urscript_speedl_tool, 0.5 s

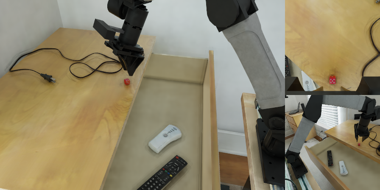R -43 423 650, -37 91 -22, -49 1 87, 35. Camera 476, 0 63 78, 100 0 0

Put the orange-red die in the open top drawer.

speedl(in_tool([-0.004, 0.000, 0.032, 0.02, 0.00, -0.02]), a=5)
rq_move(133)
